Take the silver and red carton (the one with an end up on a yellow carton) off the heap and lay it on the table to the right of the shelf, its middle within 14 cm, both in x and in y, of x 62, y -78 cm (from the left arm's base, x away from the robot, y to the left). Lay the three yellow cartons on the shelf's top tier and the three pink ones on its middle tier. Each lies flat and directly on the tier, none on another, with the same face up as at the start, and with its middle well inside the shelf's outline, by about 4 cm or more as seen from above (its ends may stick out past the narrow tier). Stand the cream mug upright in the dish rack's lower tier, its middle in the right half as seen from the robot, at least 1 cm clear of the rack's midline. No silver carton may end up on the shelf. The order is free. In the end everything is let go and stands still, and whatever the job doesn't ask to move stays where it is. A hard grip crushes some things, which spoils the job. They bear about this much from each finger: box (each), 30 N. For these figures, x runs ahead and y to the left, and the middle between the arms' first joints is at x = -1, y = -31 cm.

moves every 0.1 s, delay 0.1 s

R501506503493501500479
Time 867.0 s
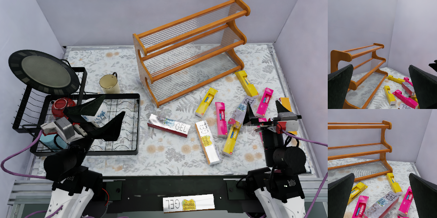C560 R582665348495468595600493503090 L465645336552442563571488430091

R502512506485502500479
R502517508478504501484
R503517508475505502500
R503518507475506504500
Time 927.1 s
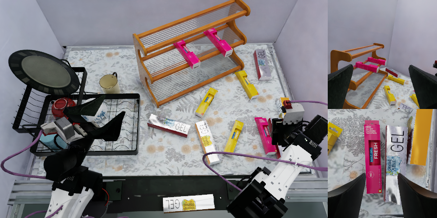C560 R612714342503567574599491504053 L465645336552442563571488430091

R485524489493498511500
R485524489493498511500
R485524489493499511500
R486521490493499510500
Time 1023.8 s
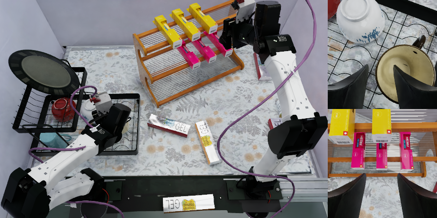C560 R558655412458543580589501546052 L443713358466553577592502539040

L503449501
L511432504
L510448502
L505473498
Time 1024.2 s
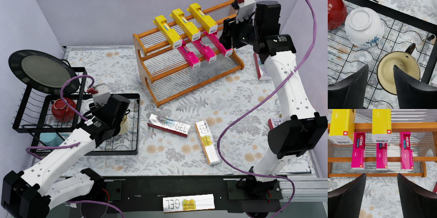C560 R558655412458543580589501546052 L446696360467553578592501538040

L499496495
L498500497
L500496500
L501494502
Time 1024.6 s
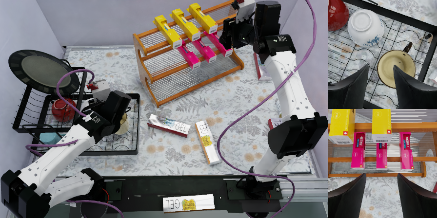C560 R558655412458543580589501546052 L445697358466556576592506538040

L502494503502500498500
L502493503503500498500
L502493503503500498500
L502494503503500498500
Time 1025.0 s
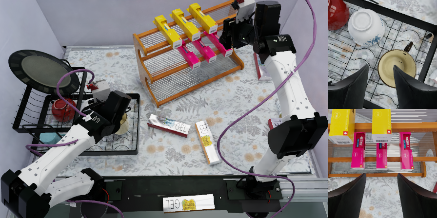C560 R558655412458543580589501546052 L445697358466556576592505538040

L502495503
L501496502
L501497502
L501498502
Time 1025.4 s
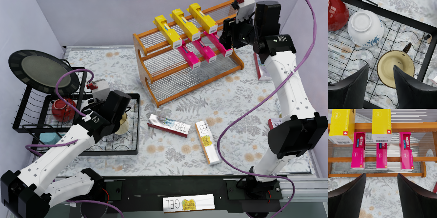C560 R558655412458543580589501546052 L445696359466555576592504538040

hold
hold
hold
hold
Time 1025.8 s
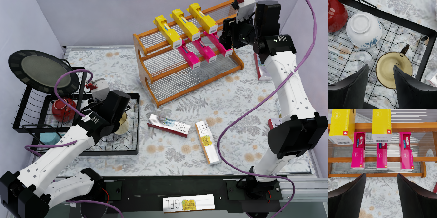C560 R558655412458543580589501546052 L446695359467554577592502538040

hold
hold
hold
hold
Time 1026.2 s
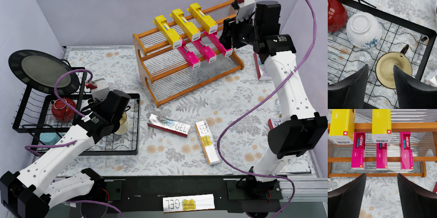C560 R558655412458543580589501546052 L446695359467554577592502538040

hold
hold
hold
hold
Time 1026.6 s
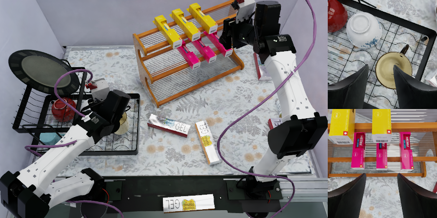C560 R558655412458543580589501546052 L446695359467554577592502538040

hold
hold
hold
hold
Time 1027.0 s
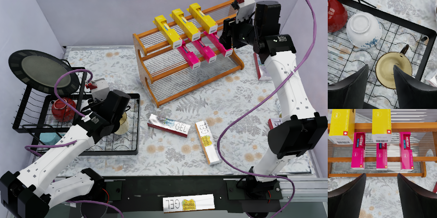C560 R558655412458543580589501546052 L446695359467554577592502538040

done
